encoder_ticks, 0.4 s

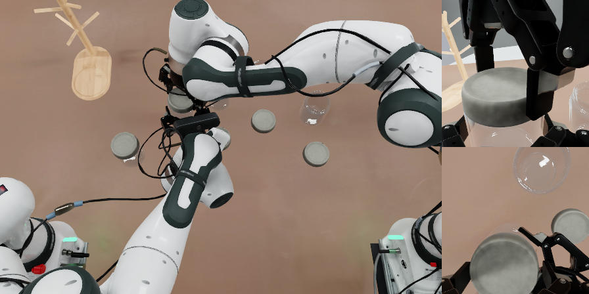R joints 37 48 29 -72 -15 122 98, 397 139 155, -8 16 -98, -56 -83 -9, 89. L joints 44 -67 -115 -131 30 145 -119, 404 151 113, 91 35 -24, 31 -93 -18, 85. Camera -91 17 1042, 36 1 -93, -1 -100 -1
2465,2590,2380,1224,1875,3438,3164,89,2553,1286,743,562,2386,3695,693,85

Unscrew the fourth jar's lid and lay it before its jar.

2465,2585,2377,1214,1864,3454,3174,89,2553,1286,743,562,2386,3695,693,44
